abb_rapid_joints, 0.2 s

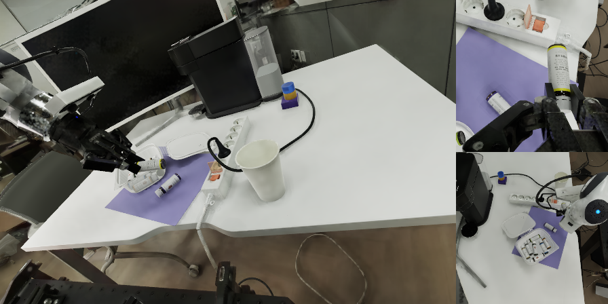R joints 29 -2 -19 -157 -56 139 -44, 369 -26 146, 7 -54 -84, -98 -20 5, 22. Camera 38 -423 357, 76 40 -52, 22 -90 -38
MoveAbsJ [29.0,-1.7,-18.7,-157.2,-55.6,139.4,-44.2], vmax, fine, tool0;
g_MoveTo 22.2;

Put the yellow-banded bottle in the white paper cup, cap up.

MoveAbsJ [25.9,-16.4,-24.1,-158.2,-39.8,131.9,-64.0], vmax, fine, tool0;
g_MoveTo 0.2;
